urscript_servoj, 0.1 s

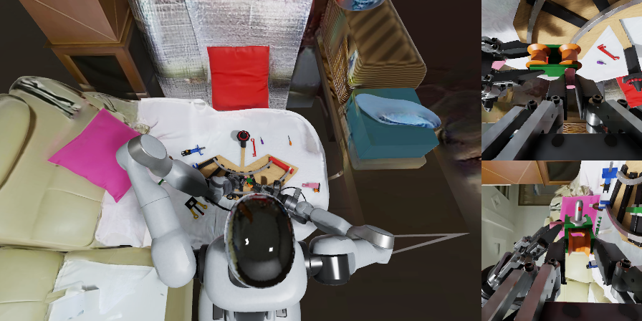R joints -45 41 -37 85 122 -12 -39, 419 -27 200, 50 87 0, 0 0 -100, 30. L joints -48 -69 124 -119 69 18 24, 443 5 228, 51 -50 -70, 70 72 -1, 12. Camera -80 34 1396, 47 -1 -88, -2 -100 -1
servoj([-0.7840, 0.7108, -0.6419, 1.4909, 2.1237, -0.2112, -0.6889]) # right
rq_move(177) # right
servoj([-0.8328, -1.2016, 2.1620, -2.0704, 1.2005, 0.3090, 0.4247]) # left
rq_move(223) # left

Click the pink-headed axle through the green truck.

servoj([-0.7829, 0.7129, -0.6428, 1.4845, 2.1224, -0.2106, -0.6875]) # right
rq_move(255) # right
servoj([-0.8327, -1.2014, 2.1635, -2.0716, 1.2026, 0.3114, 0.4256]) # left
rq_move(192) # left
